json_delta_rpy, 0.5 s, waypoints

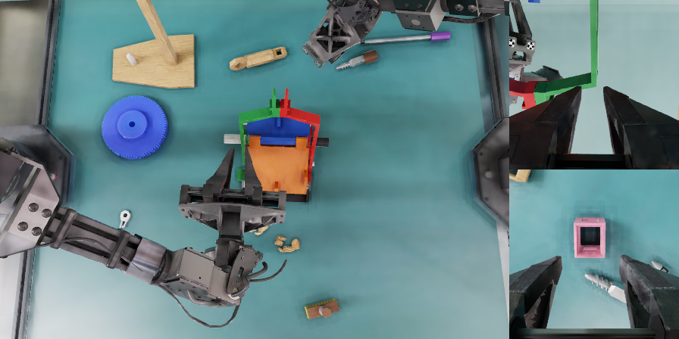R 246 -113 60, 18 17 -97, 69 -72 0, 42. L 14 47 142, 97 -6 -24, 7 100 1, 14. Camera -156 -7 792, 22 4 -97, 0 -100 -5

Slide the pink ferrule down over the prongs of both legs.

{"right": {"position": {"x": 7.4, "y": 8.0, "z": -41.5}, "rotation": {"roll": -1.1, "pitch": -1.6, "yaw": -0.6}, "grip": 0.57}, "left": {"position": {"x": 0.2, "y": 0.0, "z": 0.2}, "rotation": {"roll": 0.0, "pitch": 0.0, "yaw": 0.1}}}
